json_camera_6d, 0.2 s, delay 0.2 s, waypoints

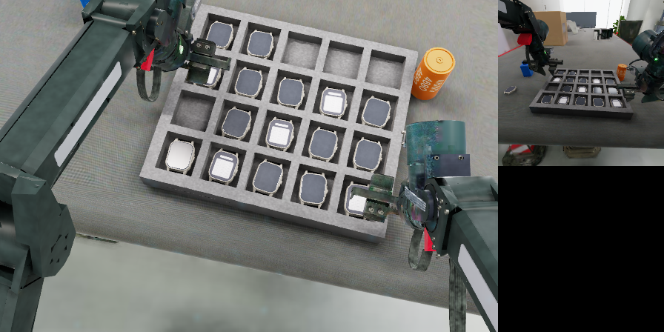R 220 58 782, 8 7 99, -97 -24 9, 52. L -101 -153 838, 11 1 99, -96 -25 11, 40. Camera 803, 0 -35 -94
{"right": {"position": [0.220, 0.058, 0.782], "rotation": [-0.245, 0.968, -0.047, -0.966, -0.240, 0.092], "gripper": 0.052}, "left": {"position": [-0.101, -0.153, 0.838], "rotation": [-0.252, 0.968, 0.013, -0.962, -0.252, 0.108], "gripper": 0.040}}

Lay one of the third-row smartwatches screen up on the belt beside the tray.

{"right": {"position": [0.220, 0.059, 0.788], "rotation": [-0.241, 0.970, -0.039, -0.967, -0.236, 0.099], "gripper": 0.051}, "left": {"position": [-0.089, -0.154, 0.841], "rotation": [-0.238, 0.971, 0.006, -0.967, -0.238, 0.096], "gripper": 0.040}}
